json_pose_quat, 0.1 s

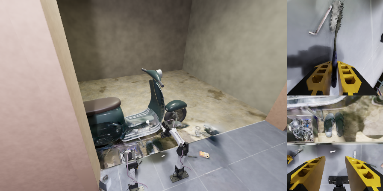R 336 -222 448, 36 0 -93, -1 -100 0, 46. L 224 164 205, -23 -47 -85, -54 -67 51, 10. Camera -652 376 1635, 83 -28 -49, -32 -95 0
{"right": {"position": [0.336, -0.222, 0.448], "rotation": [0.000, -0.983, 0.006, -0.183], "gripper": 0.046}, "left": {"position": [0.224, 0.164, 0.205], "rotation": [0.267, 0.913, -0.307, -0.035], "gripper": 0.010}}

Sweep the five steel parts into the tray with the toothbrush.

{"right": {"rotation": [0.001, -0.983, 0.005, -0.183]}, "left": {"position": [0.254, 0.205, 0.198], "rotation": [0.241, 0.900, -0.360, -0.051], "gripper": 0.000}}
